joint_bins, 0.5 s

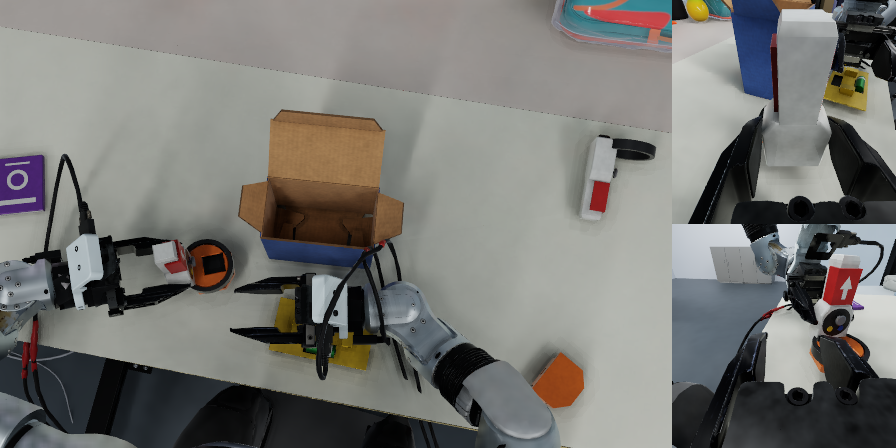R joints -54 -28 83 23 59 -35 53, 193 101 82, -29 96 -2, 96 29 0, 38. L joints -23 89 -82 10 -81 -60 -49, 219 191 69, 47 -85 -23, -87 -50 5, 42. Camera 115 -26 899, 24 7 -97, 28 -96 0

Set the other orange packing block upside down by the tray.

128 127 128 127 128 128 128 117 111 115 135 145 107 157 154 88
